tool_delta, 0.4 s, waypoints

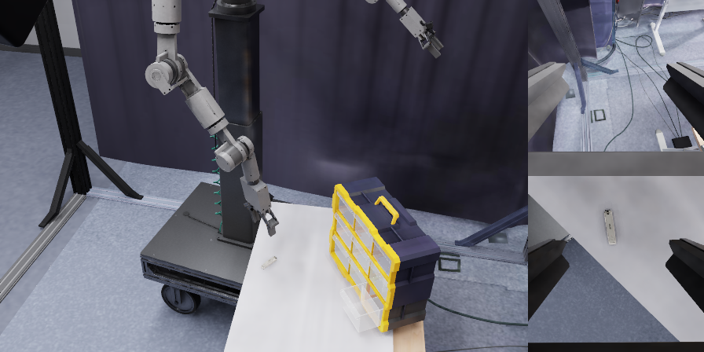R 1 1193 1444, 16 98 12, 59 0 -81, 74. L 686 850 2098, 69 66 -28, -36 -2 -93, 74. Base. Camera 1381, 0 56 83, 100 0 0

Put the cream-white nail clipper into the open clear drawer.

R488493559502499490500 L500500500500500500500
